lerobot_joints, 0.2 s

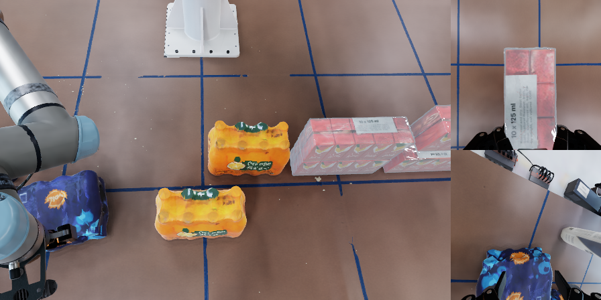R joints 59 -32 52 -98 114 16, 763 -349 160, -5 -30 -95, 28 -92 28, 87. L joints -77 -97 -98 -88 -135 250, 546 650 222, 0 0 -100, 100 0 0, 72. Camera 852 -4 791, -42 7 -90, 6 100 5
{"right_j1.pos": 59.4, "right_j2.pos": -32.2, "right_j3.pos": 52.4, "right_j4.pos": -97.6, "right_j5.pos": 113.5, "right_j6.pos": 16.5, "right_grip.pos": 99, "left_j1.pos": -77.0, "left_j2.pos": -97.5, "left_j3.pos": -98.0, "left_j4.pos": -88.4, "left_j5.pos": -134.9, "left_j6.pos": 250.5, "left_grip.pos": 82}

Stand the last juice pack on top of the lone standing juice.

{"right_j1.pos": 59.4, "right_j2.pos": -31.2, "right_j3.pos": 48.5, "right_j4.pos": -95.6, "right_j5.pos": 113.5, "right_j6.pos": 20.9, "right_grip.pos": 100, "left_j1.pos": -75.6, "left_j2.pos": -96.9, "left_j3.pos": -96.3, "left_j4.pos": -92.2, "left_j5.pos": -134.5, "left_j6.pos": 248.5, "left_grip.pos": 64}
